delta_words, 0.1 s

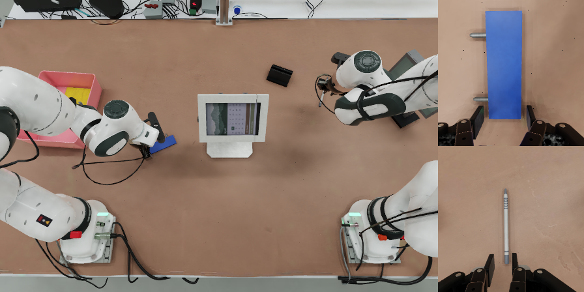R 455 934 595, 12 94 32, 94 0 -35, 27. L -301 1025 372, 0 100 0, 43 0 -90, 58. Camera 1036, 0 93 36, 100 0 0

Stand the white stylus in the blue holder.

R right 2 down 12 away 3 tipaway 0 close 1 L right 0 close 1
